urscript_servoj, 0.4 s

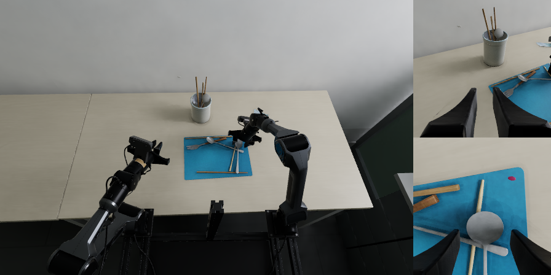R joints 15 120 -76 15 47 12, 375 -152 33, 0 21 -98, -12 -97 -20, 57. L joints -20 42 -23 -3 11 3, 247 214 245, 86 -31 -42, -34 -94 0, 18. Camera -188 39 1046, 51 -2 -86, 0 -100 2
servoj([0.2687, 2.1008, -1.3314, 0.2596, 0.8249, 0.2010]) # right
rq_move(110) # right
servoj([-0.3481, 0.7394, -0.3974, -0.0516, 0.1847, 0.0610]) # left
rq_move(208) # left

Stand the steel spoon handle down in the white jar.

servoj([0.2761, 2.1133, -1.3100, 0.2646, 0.7782, 0.1861]) # right
rq_move(207) # left
